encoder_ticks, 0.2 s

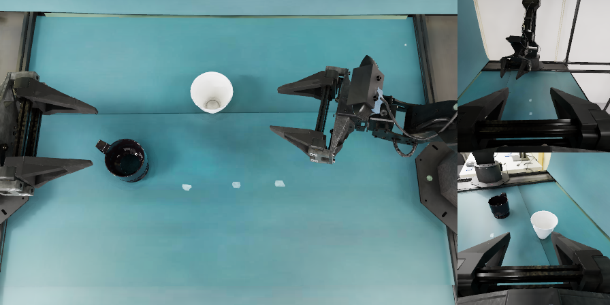R joints -14 -9 64 0 -39 0, 92 -92 162, 23 94 -27, 97 -24 0, 64. L joints 0 -54 70 -2 -15 0, 0 179 301, 1 -100 -2, -100 -1 3, 64. Camera -160 1 783, 27 -1 -96, 0 -100 1
1891,1942,2771,2045,1608,2052,64,2049,1432,2842,2021,1879,2051,64

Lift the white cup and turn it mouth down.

1864,2043,2739,2040,1553,2055,64,2049,1432,2842,2021,1879,2051,64
